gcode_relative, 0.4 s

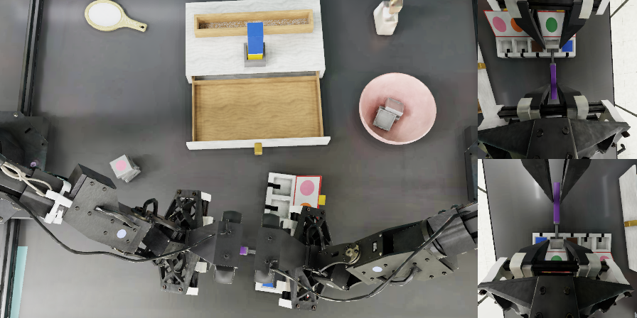R -141 -41 37, 6 52 -85, 99 -11 1, 31. L -131 61 42, -4 -41 -91, -100 10 0, 13. Camera -164 -9 804, 23 4 -97, 3 -100 -4

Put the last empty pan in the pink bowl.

T1 G91 G1 X15.7 Y-12.4 Z32.2 A-1.3 B-0.2 C0.2 S20.8
T2 G91 G1 X3.0 Y21.0 Z3.3 A0.0 B0.0 C0.0 S0.0
